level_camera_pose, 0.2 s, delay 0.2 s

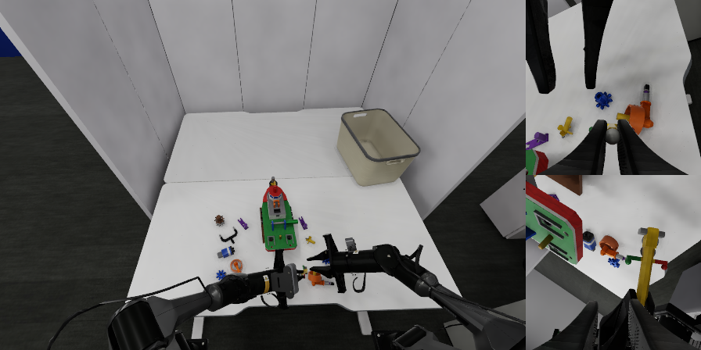R 137 732 260, -76 63 19, 21 51 -83, 24. L 94 763 237, 79 52 31, 5 45 -89, 9. Camera 929, -2 76 65, 100 3 0
R534683315424563519521551417024 L523691309579552531505545411009

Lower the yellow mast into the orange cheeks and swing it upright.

R535669325426563523556577469025 L523688311557567548465572440000
